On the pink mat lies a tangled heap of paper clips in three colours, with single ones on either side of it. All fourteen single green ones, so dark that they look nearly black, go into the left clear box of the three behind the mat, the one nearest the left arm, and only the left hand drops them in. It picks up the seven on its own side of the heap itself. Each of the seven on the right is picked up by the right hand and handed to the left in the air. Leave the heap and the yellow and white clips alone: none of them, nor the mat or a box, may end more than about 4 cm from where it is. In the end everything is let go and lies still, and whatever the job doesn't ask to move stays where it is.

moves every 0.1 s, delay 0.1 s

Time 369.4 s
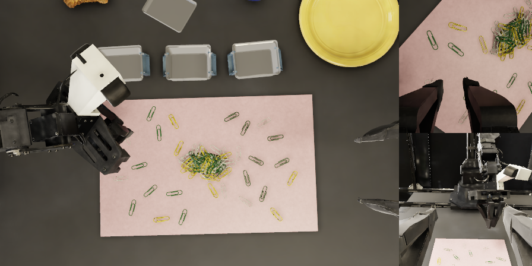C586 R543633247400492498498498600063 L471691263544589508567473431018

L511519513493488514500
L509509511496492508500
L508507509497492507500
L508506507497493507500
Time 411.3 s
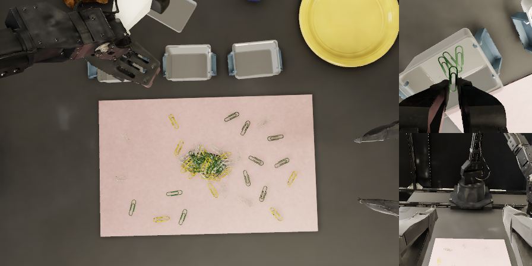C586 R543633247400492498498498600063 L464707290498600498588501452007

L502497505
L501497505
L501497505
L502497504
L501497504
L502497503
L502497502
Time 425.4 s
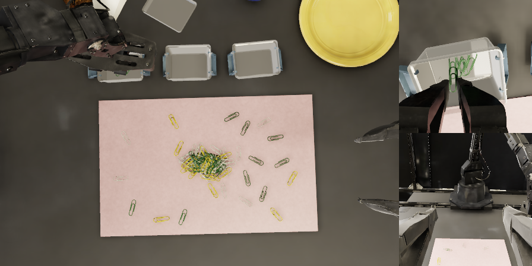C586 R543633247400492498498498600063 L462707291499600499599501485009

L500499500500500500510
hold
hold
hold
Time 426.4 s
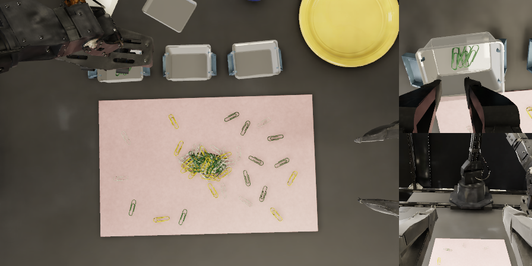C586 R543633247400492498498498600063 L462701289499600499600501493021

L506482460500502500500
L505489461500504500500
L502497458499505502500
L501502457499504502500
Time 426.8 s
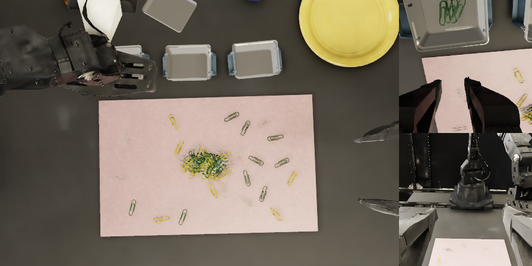C586 R543633247400492498498498600063 L465694278500600499600499493021

L501504458499505502500
L501506457499505501500
L501508457500505501500
L500509460500505502500
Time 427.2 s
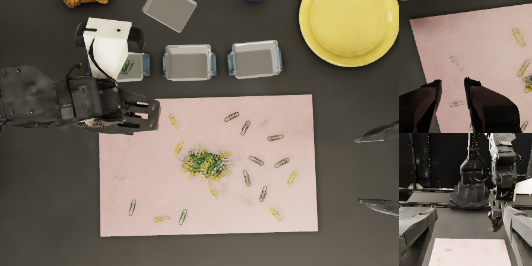C586 R543633247400492498498498600063 L466694264500600499599500488021

L500511460500505502500
L500513459500505502500
L500515461500505502500
L499519461500505503500
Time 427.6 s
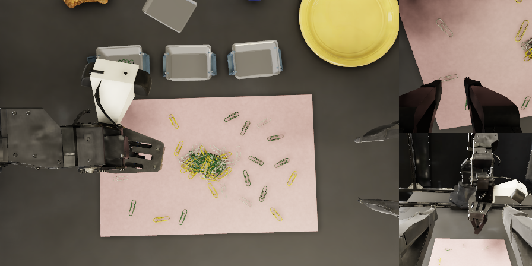C586 R543633247400492498498498600063 L468695251501600499599499484021

L499522460500504503500
L498522462500504503500
L498523465500504503500
L497525470500504504500
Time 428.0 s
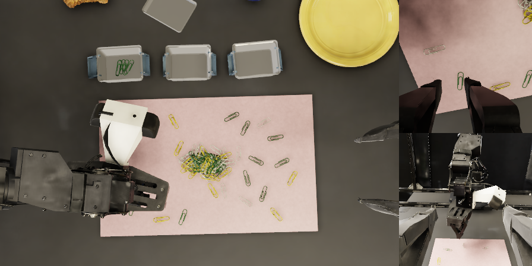C586 R543633247400492498498498600063 L469700238501600499598499479021

L497523475500503503500
L497519480500502503500
L497518487
L497520493
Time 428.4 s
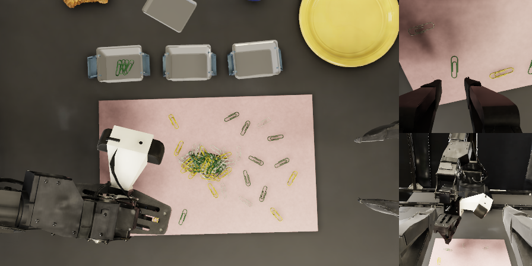C586 R543633247400492498498498600063 L469705230500600499597500477021

L497519497
L496518497501501502500
L495517497
L493516498501502503500
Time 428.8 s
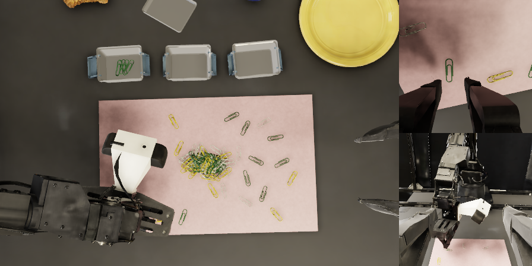C586 R543633247400492498498498600063 L470708229501600499597499477021

L493515498501501503500
L493516499501501503500
L493515499501501503500
L493513499501501503500
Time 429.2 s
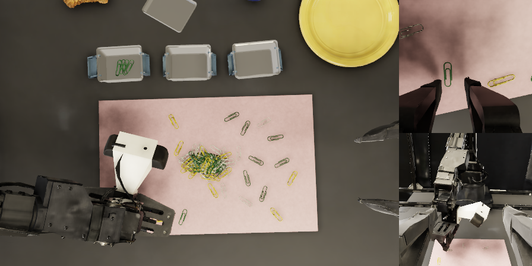C586 R543633247400492498498498600063 L470711229501600499597499476021

L492511499501501504500
L492510499501501504500
L492509499501501503500
L493508499500501503500
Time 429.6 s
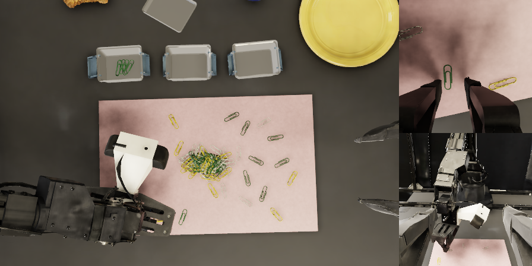C586 R543633247400492498498498600063 L470712229500600499597499476021

L494506499
L496504500
L498502500
hold
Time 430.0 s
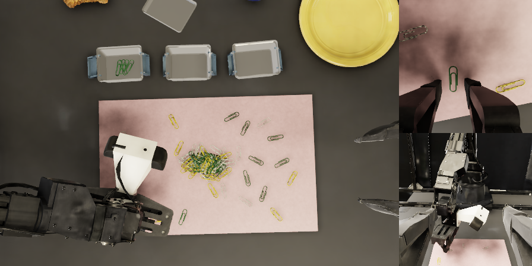C586 R543633247400492498498498600063 L469713229499600499597501476021

hold
L499502500500500500485
L499502500500500500485
L500502500500500500492
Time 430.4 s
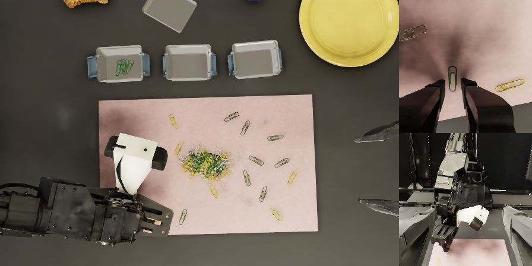C586 R543633247400492498498498600063 L469713229499600499597501476011

L499502501
L499502500
L499502500
L498502500
L499502500
L499502501
L498502501
L498502500
L499502500
L499494503
L499487505500499500500
L499478517500495500500
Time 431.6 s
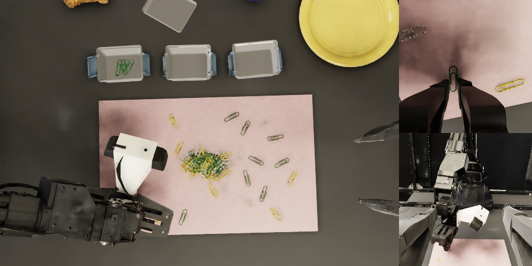C586 R543633247400492498498498600063 L468713229498600499597502475007

L501469527500492499500
L503468537500488498500
L504471541500487497500
L505473540500487496500
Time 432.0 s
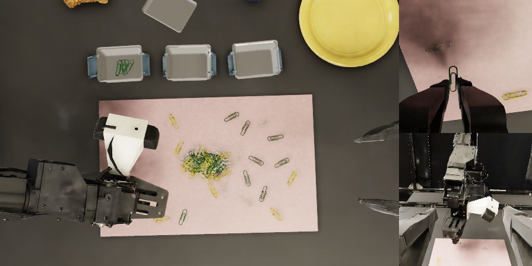C586 R543633247400492498498498600063 L466707237495600499599505484007

L505476541500487497500
L505477542501487497500
L506478542501487496500
L507479543501486496500
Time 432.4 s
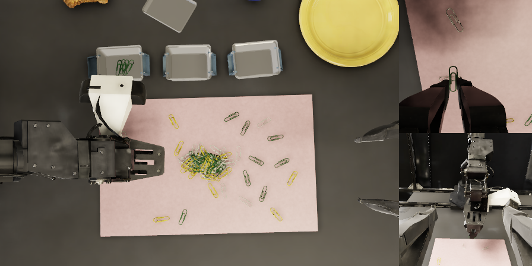C586 R543633247400492498498498600063 L466702250495600498600505499007

L506481544501486496500
L506482544501487496500
L506485546501487496500
L506487547501487496500
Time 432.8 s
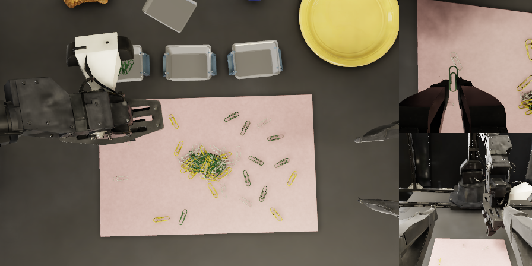C586 R543633247400492498498498600063 L466699264495600498599505515007

L505490546501487496500
L504497545501487497500
L505500543502488497500
L506502538502490497500
